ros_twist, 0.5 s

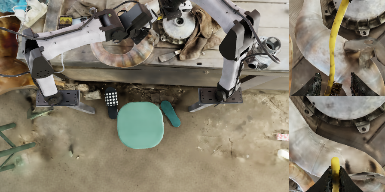R 330 -118 166, 13 21 -97, -92 -34 -20, 9. L 263 -17 182, 52 -30 -80, -74 -63 -24, 36. Camera -168 -30 904, 19 0 -98, -1 -100 -1

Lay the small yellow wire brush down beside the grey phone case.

right_twist: {linear: {x: 0.000, y: 0.000, z: 0.000}, angular: {x: 0.00, y: 0.00, z: 0.00}}
right_gripper: {position: 0.000}
left_twist: {linear: {x: 0.022, y: -0.018, z: -0.024}, angular: {x: -0.01, y: 0.00, z: 0.00}}
left_gripper: {position: 0.036}
